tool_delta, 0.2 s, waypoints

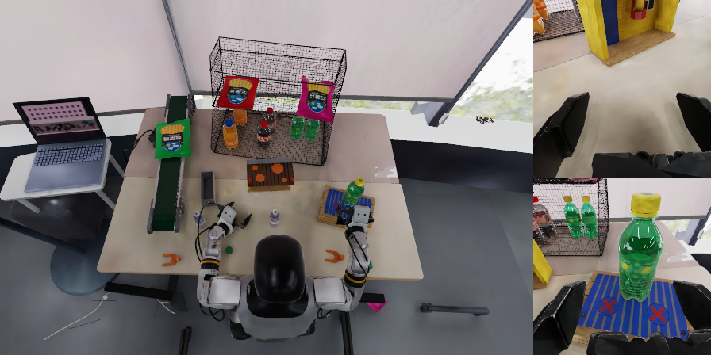R 318 955 458, 8 29 95, 100 1 -9, 82. L -82 1096 504, 53 27 80, 83 4 -56, 82. Camera 1126, 2 86 51, 100 -2 0

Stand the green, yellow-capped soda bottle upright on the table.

R499510513497496501500
